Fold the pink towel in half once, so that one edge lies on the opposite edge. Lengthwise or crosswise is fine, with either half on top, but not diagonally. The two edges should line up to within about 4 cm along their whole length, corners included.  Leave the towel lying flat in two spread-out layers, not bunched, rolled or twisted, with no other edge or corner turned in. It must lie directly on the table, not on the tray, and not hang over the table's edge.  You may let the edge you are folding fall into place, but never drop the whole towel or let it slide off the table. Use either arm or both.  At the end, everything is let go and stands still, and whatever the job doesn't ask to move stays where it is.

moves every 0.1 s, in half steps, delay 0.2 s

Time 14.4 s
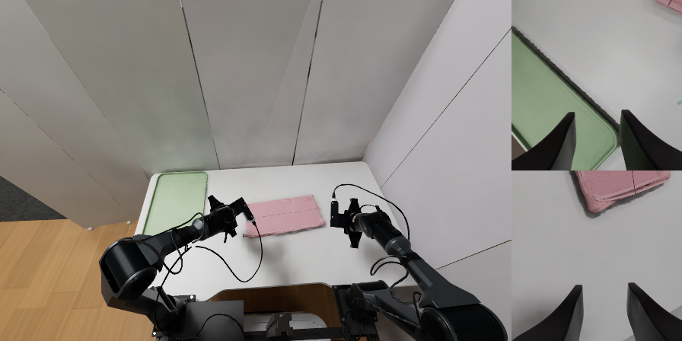C553 R585692331505591541511458590033 L465692340478585548552552432034

R511492487504510502500 L476486496502486496500
R511492487502510504500 L476486496502486496500
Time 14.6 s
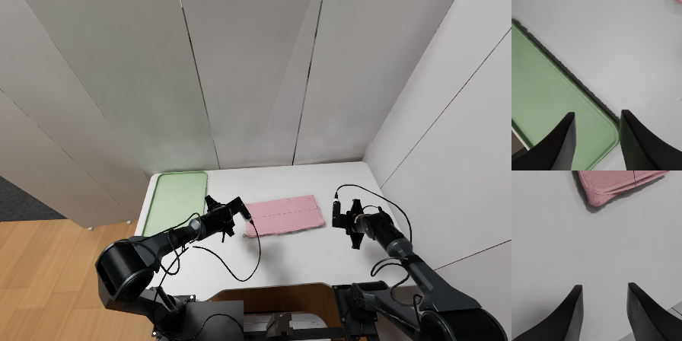C553 R586691330506591541514458590033 L462692340477585548555552434034

R513492487502510502500 L476486496502486494500
R509492489502508502500 L478486497502488494500
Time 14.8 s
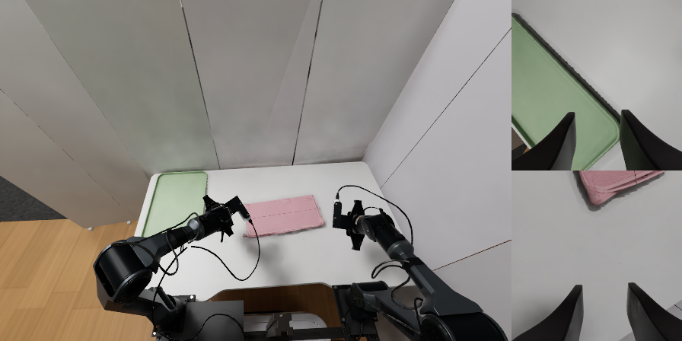C553 R587691329507591541516458589033 L461691339476585547556552435034

R505492492504506502500 L484488497502490496500
R502492494504506502500 L490490499502492496500
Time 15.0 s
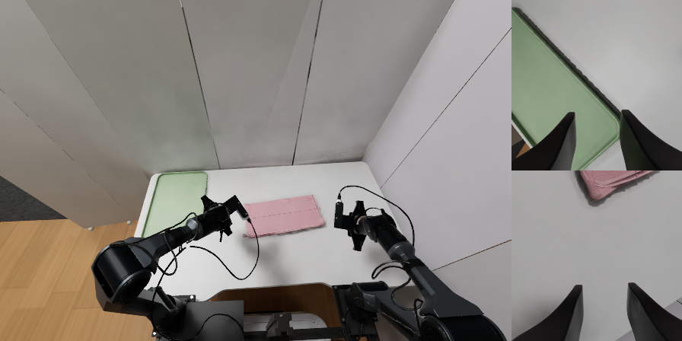C553 R588691329507591541517458589033 L460691339476585547557552436034

R502492496504504502500 L492490499502494496500
R502492496 L494490498502494496500
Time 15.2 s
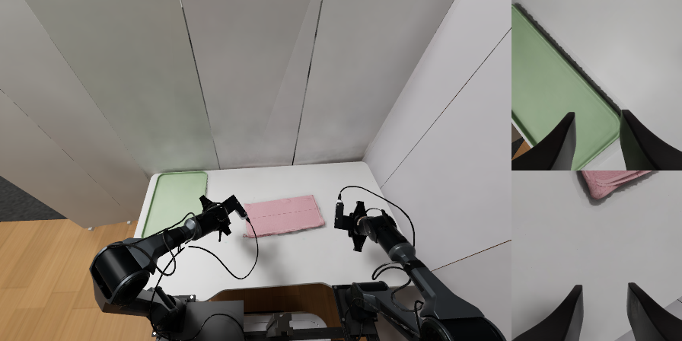C553 R588691328508591541518458589033 L459691339476585547558551437034

R502492496 L496490498
R502494498 L496490498
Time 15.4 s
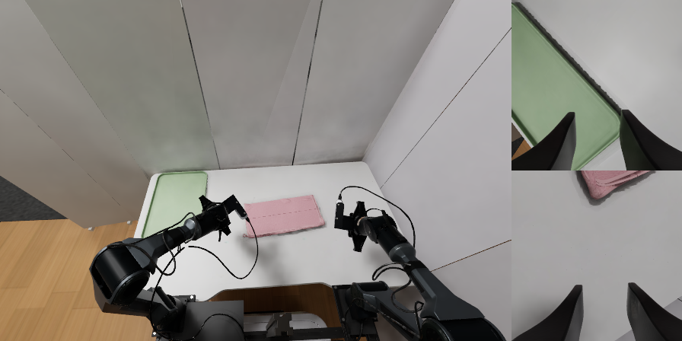C553 R588691328508591541518458589033 L459691339475585547558551437034

R502494498 L496490498
R502494498 L496490498
R500494498 L496490500
R500494498 L496490500
R500494498 L496492500
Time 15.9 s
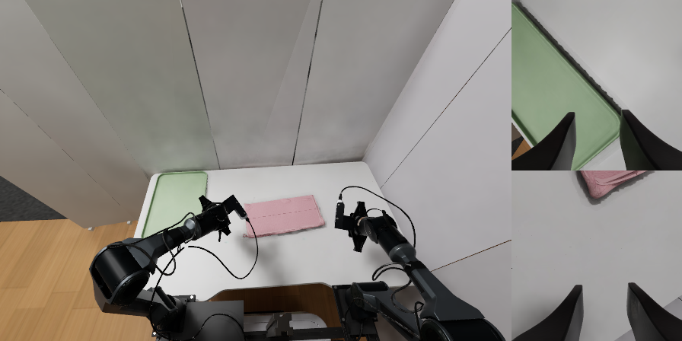C553 R588691328508591541519458589033 L459691339475585547559551437034

R500492498 L496492500
R500492498 L496492500
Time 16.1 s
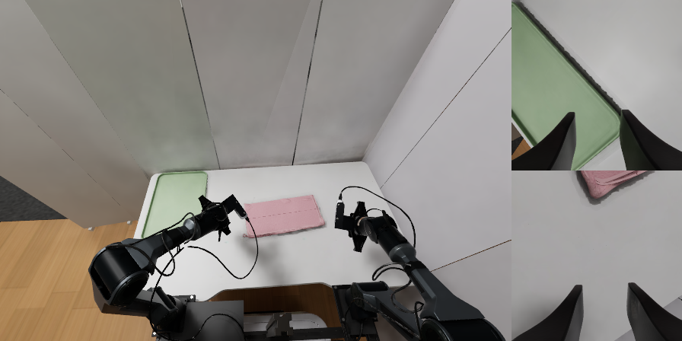C553 R588691328508591541519458589033 L459690339476585547559551438034

R500494498 L498494500
R500494498 L498496500
R500492498 L498496500
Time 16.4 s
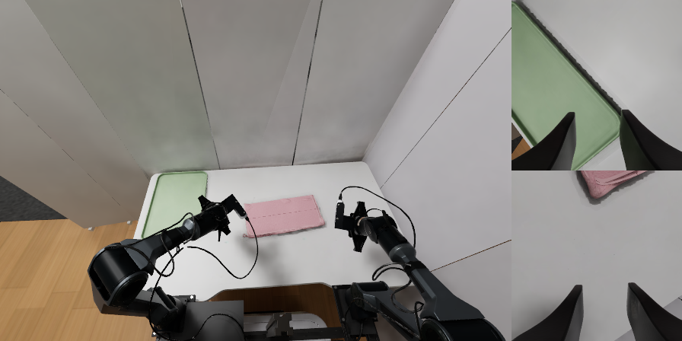C553 R588691328508591541519458589033 L459690339476585547560551438034

R500492498 L498496500
R500492498 L498496500
R500492498 L498496500
R500492498 L498496500
R500494498
hold
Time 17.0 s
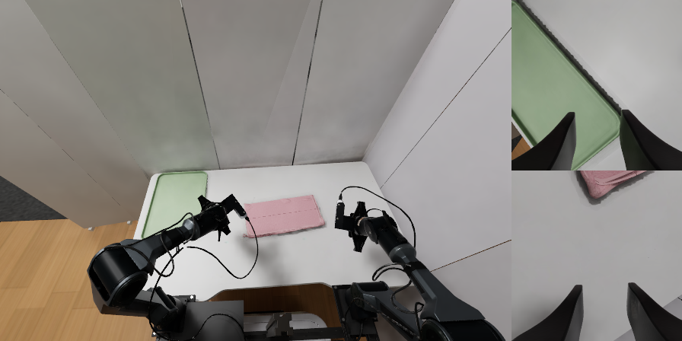C553 R588691328508590542519457588033 L458690339476585547560551439034

hold
hold
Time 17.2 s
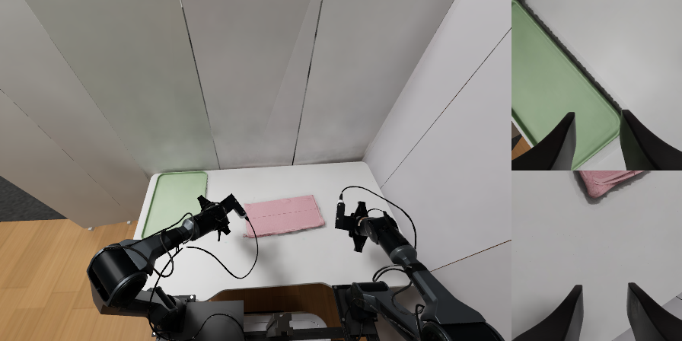C553 R588690328508590542519457588033 L458690339476585547561551439034

hold
hold
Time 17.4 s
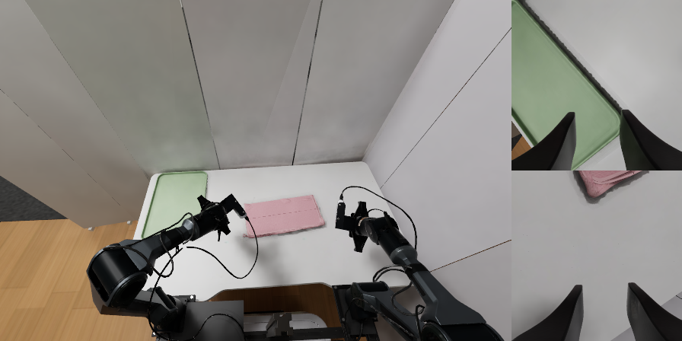C553 R588690328508590542519457588033 L458690339476585547561551439034

hold
hold
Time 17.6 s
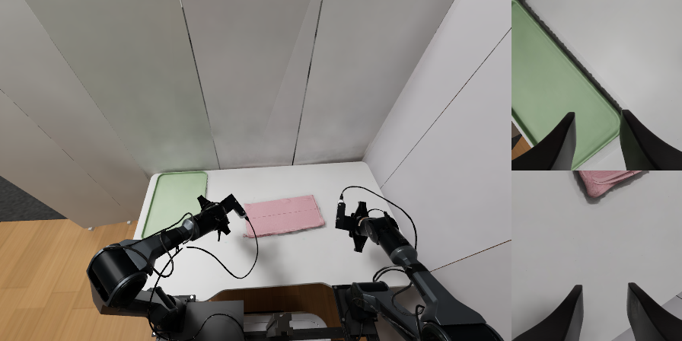C553 R588690328508590542520457588033 L458690339476585547561551439034

hold
hold
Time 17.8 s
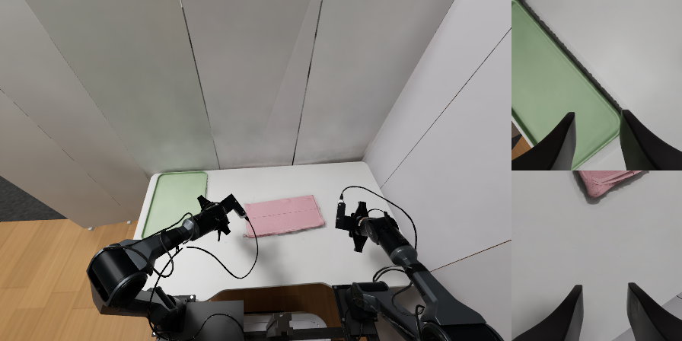C553 R588690328508590542520457588033 L458690339476585547561551439034

hold
hold
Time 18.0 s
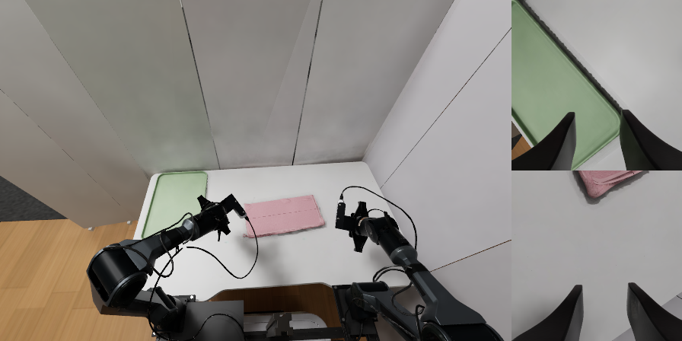C553 R588690328508590542520457588033 L458690339476585547561551439034

hold
hold
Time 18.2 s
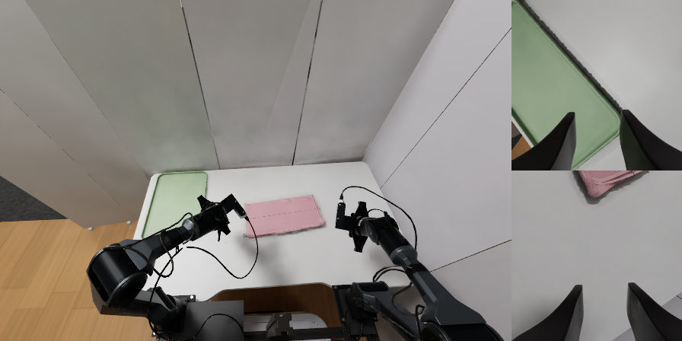C553 R588690328508590542520457588033 L458690339476585547561551439034

hold
hold
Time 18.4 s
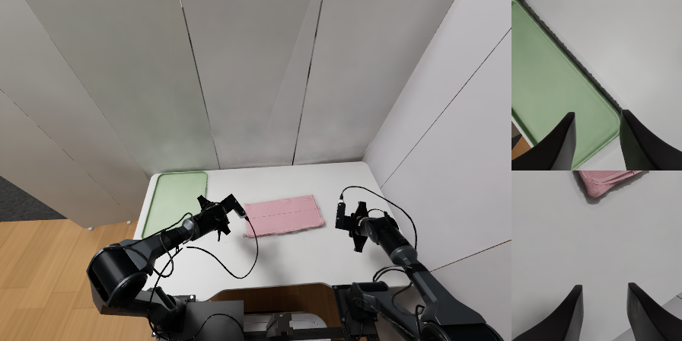C553 R588690328508590542520457588033 L458690339476585547561551439034

done
